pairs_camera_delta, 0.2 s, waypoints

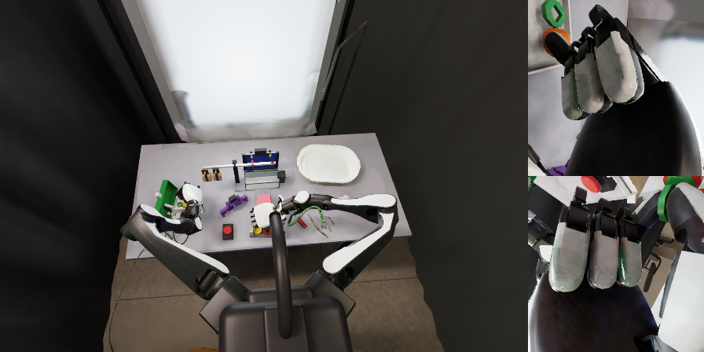R 16 217 1191, -1 75 66, 100 -1 2, 2, tips 33 81 69, 37 56 73, 25 72 2, 41 69 -11, 56 66 -23. L -372 126 1280, -18 36 92, 6 -93 38, 41, tips 28 -107 75, 31 -44 82, 11 -76 7, 25 -76 -5, 40 -76 -18. Camera 1219, 1 -50 -87

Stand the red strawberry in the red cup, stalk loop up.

R: position x=-1 y=+5 z=+6 rotation rx=-0.4 ry=+0.3 rz=+0.0 grip=-2 thumb thumb_x=+0 thumb_y=+0 thumb_z=+0 index index_x=+0 index_y=+0 index_z=+0 | L: position x=-3 y=+7 z=+14 rotation rx=-0.6 ry=-0.2 rz=-0.8 grip=+6 thumb thumb_x=+0 thumb_y=+0 thumb_z=+0 index index_x=+0 index_y=-1 index_z=+0
